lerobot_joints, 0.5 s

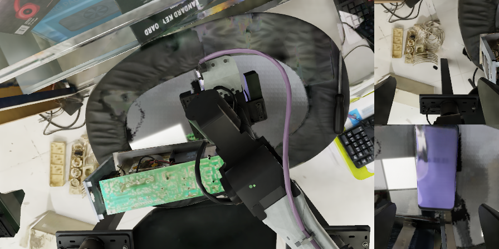R joints 36 118 108 -54 9 19, 391 -43 128, 45 13 -88, 26 -97 -1, 87. L joints 11 86 110 -88 5 10, 272 355 291, 45 0 -89, 1 -100 0, 87. Camera 467 -13 784, -18 7 -98, -5 -100 -6
{"right_j1.pos": 36.3, "right_j2.pos": 117.7, "right_j3.pos": 108.3, "right_j4.pos": -54.1, "right_j5.pos": 9.1, "right_j6.pos": 19.1, "right_grip.pos": 100, "left_j1.pos": 11.1, "left_j2.pos": 85.7, "left_j3.pos": 109.7, "left_j4.pos": -87.6, "left_j5.pos": 5.0, "left_j6.pos": 9.7, "left_grip.pos": 100}

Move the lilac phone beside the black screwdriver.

{"right_j1.pos": 37.0, "right_j2.pos": 118.6, "right_j3.pos": 106.4, "right_j4.pos": -50.9, "right_j5.pos": 10.7, "right_j6.pos": 20.1, "right_grip.pos": 100, "left_j1.pos": 11.1, "left_j2.pos": 85.7, "left_j3.pos": 109.7, "left_j4.pos": -87.6, "left_j5.pos": 5.0, "left_j6.pos": 9.7, "left_grip.pos": 100}
